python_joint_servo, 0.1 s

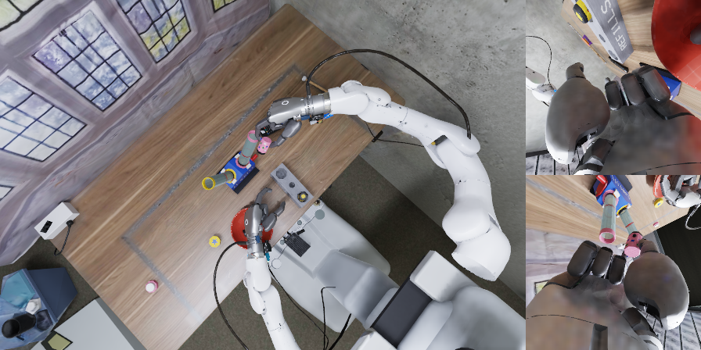R joints -35 -59 -19 -105 9 10 35, 554 -113 301, -8 69 -72, -98 -19 -7, 28, tips -48 -142 236, -45 -181 236, -17 -140 135, 2 -140 134, 18 -144 125. L joints 72 27 14 -113 8 -6 -20, 415 -17 136, -13 -90 -42, 98 -5 -20, 56, tips -67 132 230, -65 199 229, -28 144 137, -6 147 132, 11 152 128. Camera 395 82 1123, 11 -13 -98, -74 -68 0
right.servo_j([-0.612, -1.031, -0.327, -1.834, 0.155, 0.183, 0.619])
right.gripper.move(0.028)
right.move_thumb(-0.048, -0.142, 0.236)
right.move_index(-0.045, -0.181, 0.236)
right.move_middle(-0.017, -0.140, 0.135)
right.move_ring(0.002, -0.140, 0.134)
right.move_little(0.018, -0.144, 0.125)
left.servo_j([1.263, 0.473, 0.247, -1.967, 0.140, -0.103, -0.353])
left.gripper.move(0.056)
left.move_thumb(-0.067, 0.132, 0.230)
left.move_index(-0.065, 0.199, 0.229)
left.move_middle(-0.028, 0.144, 0.137)
left.move_ring(-0.006, 0.147, 0.132)
left.move_little(0.011, 0.152, 0.128)

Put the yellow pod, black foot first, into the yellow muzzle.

right.servo_j([-0.446, -1.021, -0.392, -1.762, 0.059, 0.222, 0.721])
right.gripper.move(0.000)
left.servo_j([1.231, 0.524, 0.298, -2.047, 0.268, -0.047, -0.381])
left.gripper.move(0.058)
left.move_index(-0.065, 0.198, 0.229)
